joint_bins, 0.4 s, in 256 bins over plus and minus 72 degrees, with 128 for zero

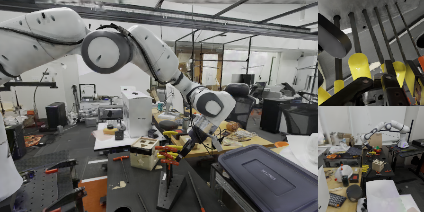R joints -20 67 7 -60 6 94 -141, 605 -104 192, -45 35 -82, -79 -58 19, 14. Camera 168 -567 562, 56 80 -20, 82 -58 0

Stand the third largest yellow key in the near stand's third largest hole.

128 128 128 128 128 128 128 0
